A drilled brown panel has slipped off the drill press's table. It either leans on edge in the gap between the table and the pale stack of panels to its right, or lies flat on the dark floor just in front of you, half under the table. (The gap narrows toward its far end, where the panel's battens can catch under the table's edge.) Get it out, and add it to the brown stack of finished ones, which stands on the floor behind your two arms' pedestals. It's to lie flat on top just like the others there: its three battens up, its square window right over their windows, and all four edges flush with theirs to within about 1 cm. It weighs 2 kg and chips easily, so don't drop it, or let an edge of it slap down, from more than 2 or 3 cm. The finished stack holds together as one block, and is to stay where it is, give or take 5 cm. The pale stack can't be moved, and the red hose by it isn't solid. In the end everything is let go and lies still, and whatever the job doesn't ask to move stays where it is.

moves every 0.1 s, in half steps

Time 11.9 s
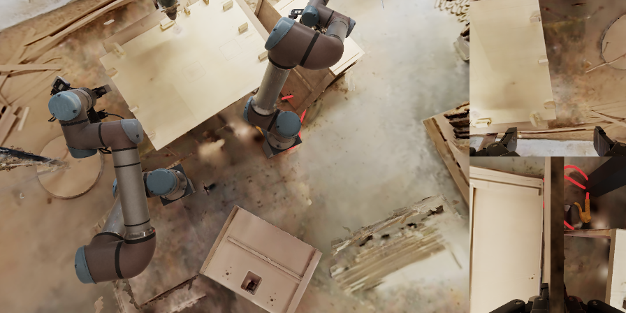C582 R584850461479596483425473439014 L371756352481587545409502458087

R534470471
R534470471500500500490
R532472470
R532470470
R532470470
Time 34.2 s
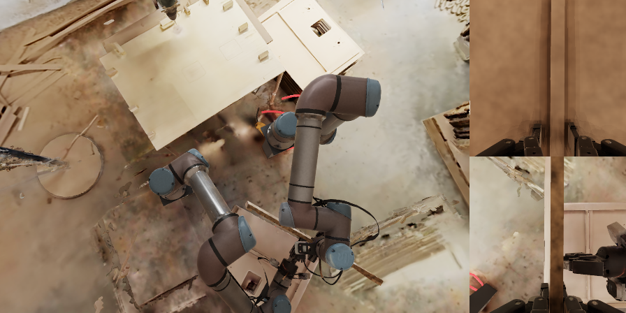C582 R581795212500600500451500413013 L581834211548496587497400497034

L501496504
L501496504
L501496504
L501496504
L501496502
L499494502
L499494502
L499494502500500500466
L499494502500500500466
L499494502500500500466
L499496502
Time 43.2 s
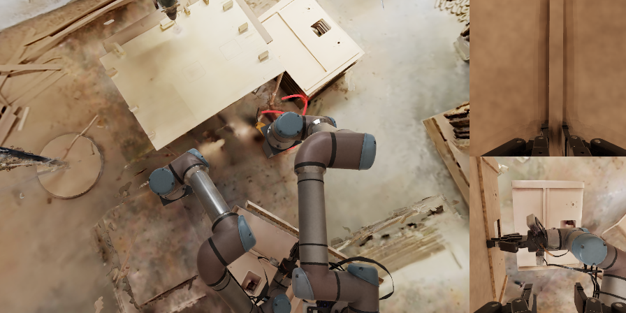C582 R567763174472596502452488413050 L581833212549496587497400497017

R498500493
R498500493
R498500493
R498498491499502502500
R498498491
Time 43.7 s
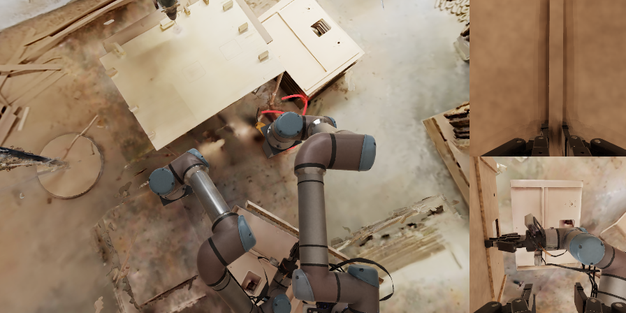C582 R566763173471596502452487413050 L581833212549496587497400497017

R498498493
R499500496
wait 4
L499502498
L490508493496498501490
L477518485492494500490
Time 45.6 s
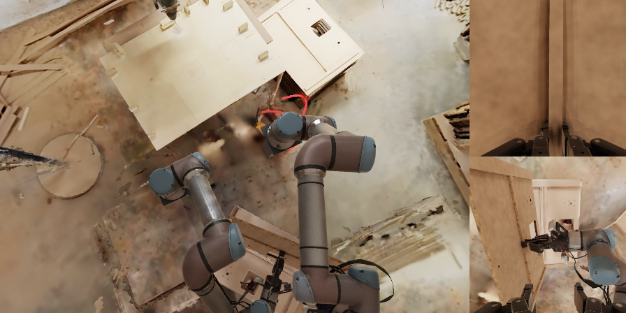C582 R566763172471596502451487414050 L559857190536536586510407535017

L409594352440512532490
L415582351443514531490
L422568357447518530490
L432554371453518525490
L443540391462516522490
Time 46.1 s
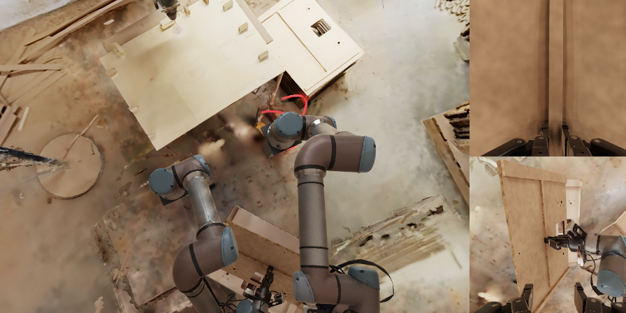C582 R566763172471596502451487414050 L546870169533564570527423558017

L458526418471514514490
L474514446481510509490
L486506469488506505490
L495500482493504502490
L499496489
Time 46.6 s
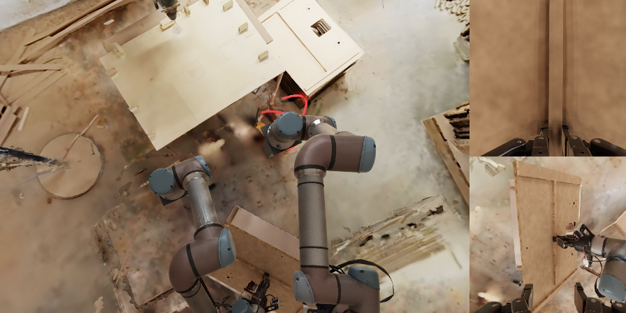C582 R566763172471596502451487414050 L542873161532572562534430563017

L500496494
L499494496
L501494496
L501494496
L501494496
L501506496
L502518499496500501490
L502530499
L503540503493500502490
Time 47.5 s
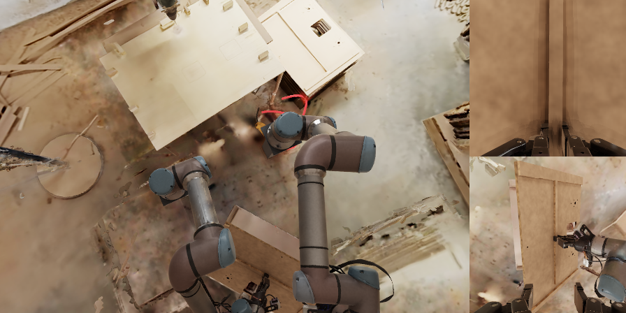C582 R566763172471596502451487414050 L541874161532573560534432564017

L503548505493500502490
L504552507493500502490
L505552506493500502490
L504552507494500505490
L504552507494500505490
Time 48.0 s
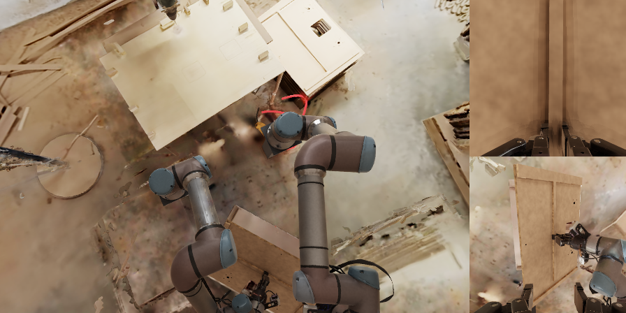C582 R566763172471596502451487414050 L542881161531576558535434567017

L502552507494500505490
L502552507493502502490
L503552505493502502490
L504552507493500504490
L506552508490500505490
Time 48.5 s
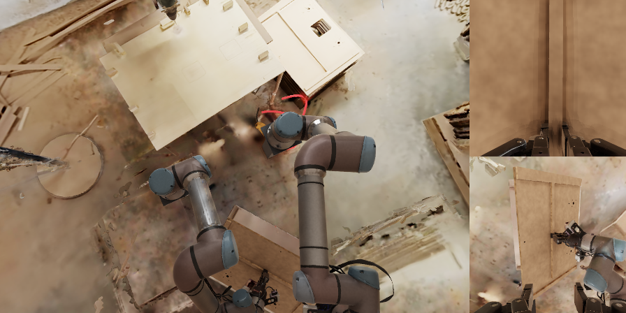C582 R566763172471596502451487414050 L542889162530578555537438569017

L505552510490500505490
L505552510488500507490
L505552510488500507490
L506542508490500505490
L505542510488500507490
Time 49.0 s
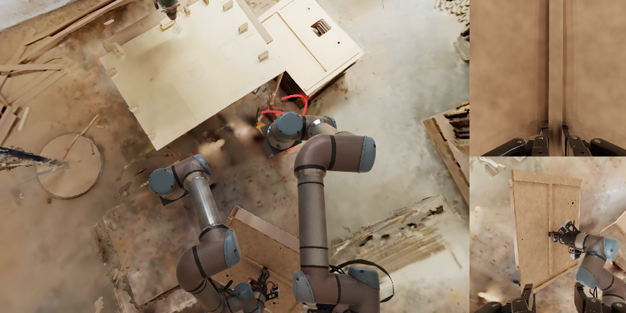C582 R566763172471596502451487414050 L542895163527582550539443572017

L507542511485500508490
L507546512481500509490
L507542512483500509490
L507544511481500509490
L507544511481500509490
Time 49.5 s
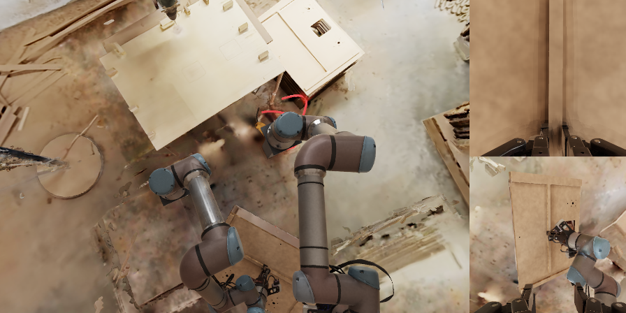C582 R566763172471596502451487414050 L543902165523587543541452577017

L507546511480500511490
L507544511481500509490
L507544511481500509490
L507546511481500509490
L507548511480500511490
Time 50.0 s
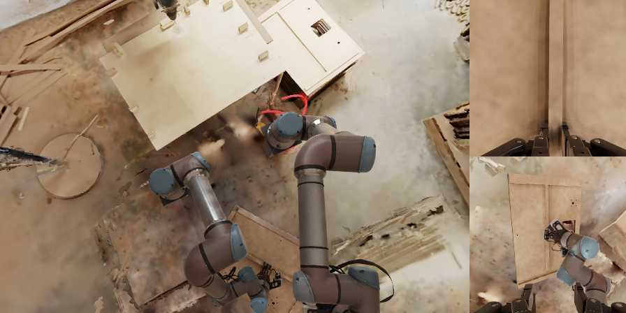C582 R566763172471596502451487414050 L544908166519592533544462581017

L505546510480500511490
L505546510480500511490
L505546510480500511490
L506548508480500511490
L506548508481500509490
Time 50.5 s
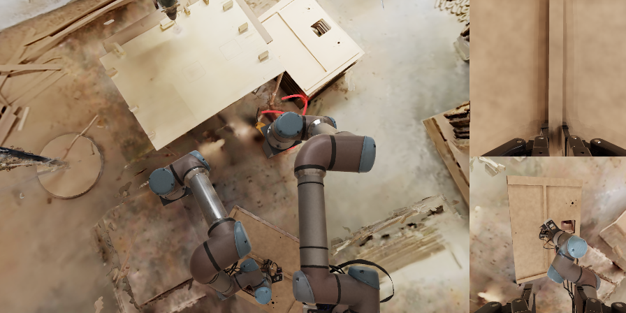C582 R566763172471596502451487414050 L545915167513596524546473585017

L504546507483500509490
L504544507483500507490
L505540506485500508490
L503536505486500506490
L503534505488500507490
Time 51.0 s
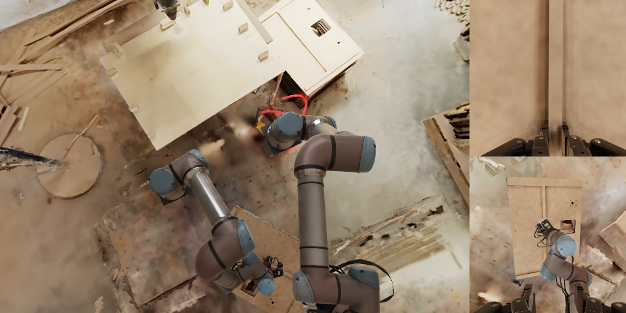C582 R566763172471596502451487414050 L545921168509598516547481586017

L503530505488500507490
L503526505490500505490
L503524503491500503490
L501522502493500504490
L501520502493498504490
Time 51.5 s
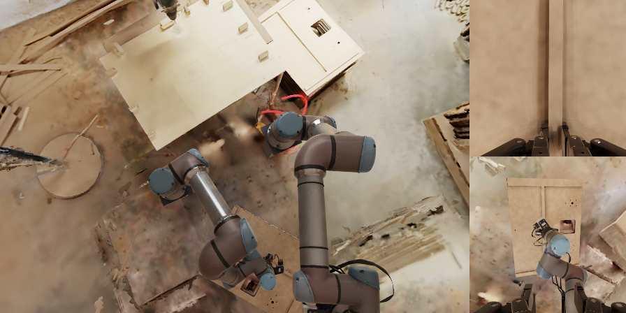C582 R566763172471596502451487414050 L545925168506599510547488587017

L501518502493498504490
L501518502493500502490
L503516503493500502490
L504514501
L501514502
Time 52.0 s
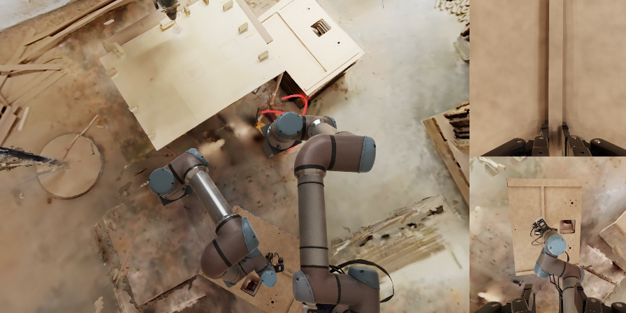C582 R566763172471596502451487414050 L545927169504600507547492588017

L501512502495500503490
L501512502
L502512501
L502510501
L502510501496500501490
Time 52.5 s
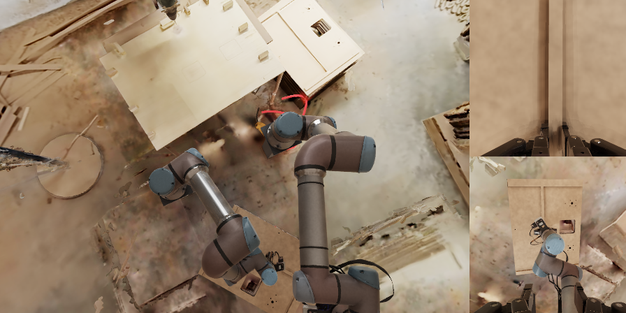C582 R566763172471596502451487414050 L545929169503600506547493588017

L502510501
L502510501496500501490
L502510501
L502510501495498503490
L502510501
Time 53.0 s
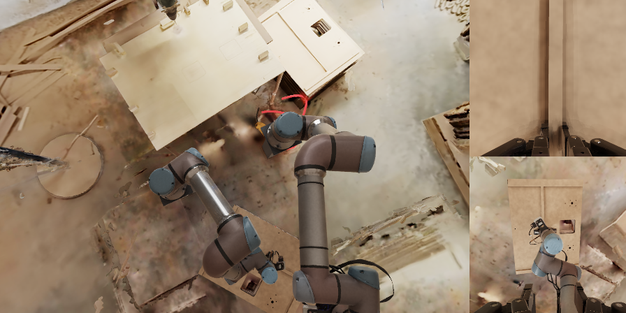C582 R566763172471596502451487414050 L545930169503600504548495588017

L502510501
L504506501
L504504501
L504502501
hold
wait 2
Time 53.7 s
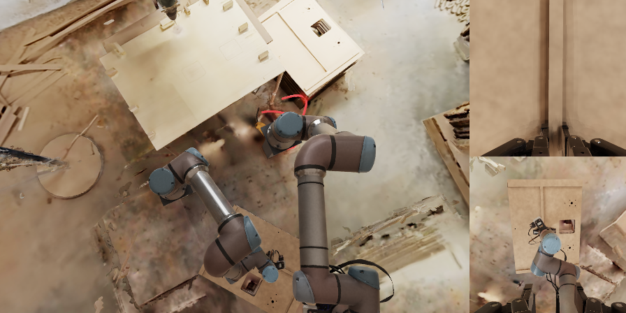C582 R566763172471596502451487414050 L545931169502600503547497588017

hold
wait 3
L499502498
L499504498498502501490
L499506498
L499508498495502503490
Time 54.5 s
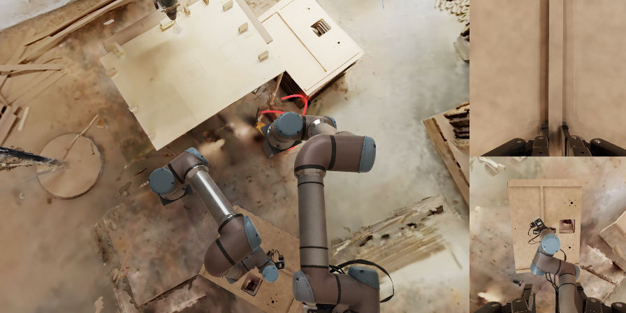C582 R566763172471596502451487414050 L546931169502600502547498588017

L501508498
L501506498
L501506498
L500504500
L500504500
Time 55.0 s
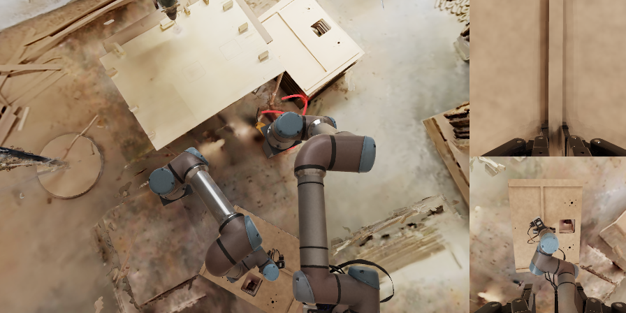C582 R566763172471596502451487414050 L546932169501600500548499588017

L498504499
L498504499
L498504499
L498504499
L498504499
L498504499
L500504500
L500504500
L500500500
hold
L500498500
L499496502
L499494504
L497494503
L496492505
L496492505
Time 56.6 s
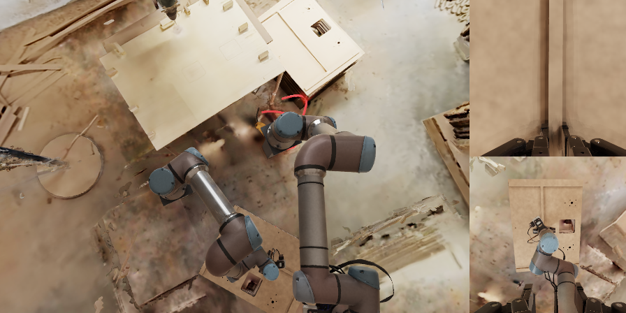C582 R566763172471596502451487414050 L546933169501600500548500588017

L499492504
L499492502
L500492500
L500492500
L500492500500500500520
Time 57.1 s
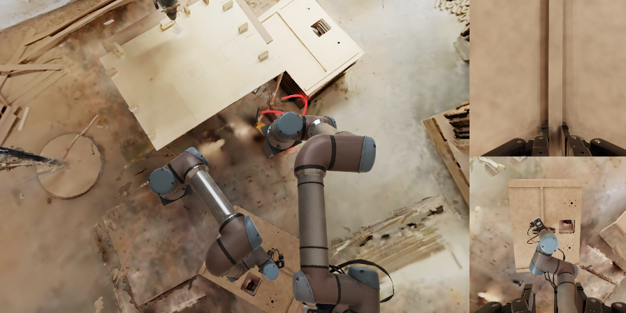C582 R566763172471596502451487414050 L545933169501600500548499588017

L502492501500500500520
L502494501500500500520
L502494499500500500520
L500498500500500500514
hold
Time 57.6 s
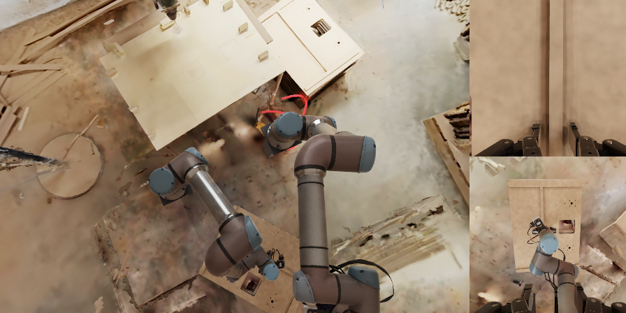C582 R566763172471596502451487414050 L546932169501600500548500588036

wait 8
L499496502
L499490502
L499466502
L502440501
L502400499
L502368499
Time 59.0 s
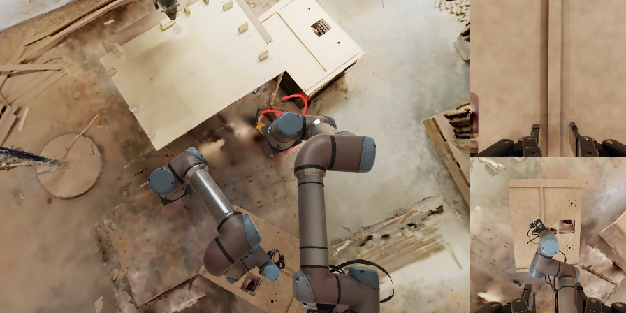C582 R566763172471596502451487414050 L545925169501600500548499588036

L502342499
L500326500
L500364500
L499404502
L499446502
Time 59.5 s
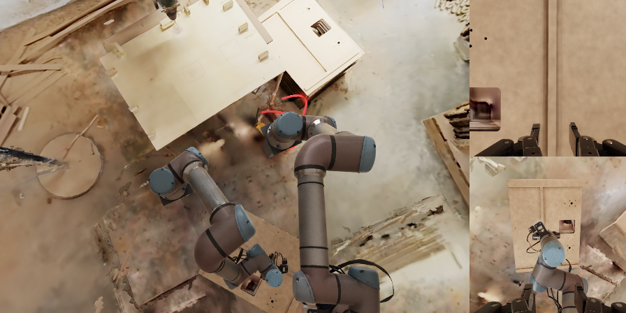C582 R566763172471596502451487414050 L546905169501600500548499588036

L500472500
L502486501
L502492501
L502496501
hold
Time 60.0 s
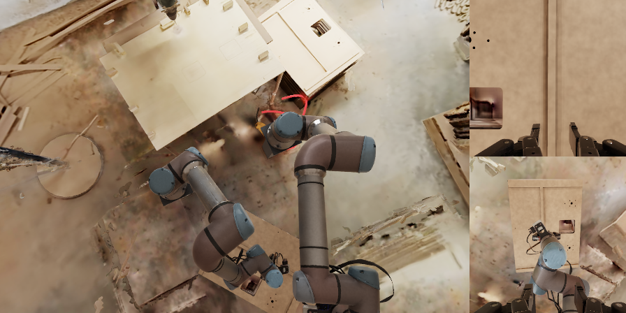C582 R566763172471596502451487414050 L545902169501600500548499588036

hold
hold
hold
hold
hold
